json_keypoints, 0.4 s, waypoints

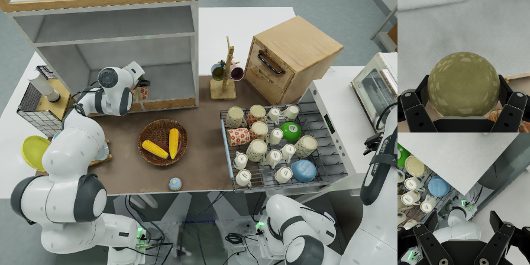R 137 -585 431, -1 0 -100, -73 -68 1, 88. L 657 286 276, 62 -5 -78, -10 -99 -2, 80. Camera -89 18 1090, 49 -2 -87, -5 -100 0
{"right": {"points": [137.5, -584.4, 551.1, 176.1, -547.9, 430.7, 97.2, -621.7, 431.6]}, "left": {"points": [581.9, 291.6, 370.1, 651.4, 236.0, 275.3, 661.7, 335.7, 277.4]}}

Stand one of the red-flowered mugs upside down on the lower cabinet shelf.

{"right": {"points": [137.3, -584.4, 551.2, 175.9, -548.0, 430.8, 97.1, -621.8, 431.6]}, "left": {"points": [665.5, 387.5, 324.2, 754.5, 399.6, 239.3, 727.5, 452.5, 239.3]}}
